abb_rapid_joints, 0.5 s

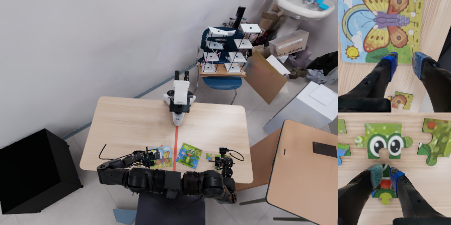R joints -9 32 3 74 31 8 -54, 205 -309 18, 21 -1 -98, -4 -100 0, 12. L joints -16 -62 64 104 -28 -25 29, 167 134 74, 9 -41 -91, -97 -23 1, 19. Camera -101 25 1319, 46 3 -89, 7 -100 1
T_ROB_R: MoveAbsJ [-9.0,32.2,3.3,74.0,31.1,8.1,-54.4], vmax, fine, tool0;
T_ROB_R: g_MoveTo 12.1;
T_ROB_L: MoveAbsJ [-15.8,-62.0,63.9,103.5,-27.9,-24.8,29.1], vmax, fine, tool0;
T_ROB_L: g_MoveTo 18.7;

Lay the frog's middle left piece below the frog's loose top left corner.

T_ROB_R: MoveAbsJ [-10.3,32.5,4.1,77.2,31.7,7.2,-56.6], vmax, fine, tool0;
T_ROB_R: g_MoveTo 27.1;
T_ROB_L: g_MoveTo 20.0;
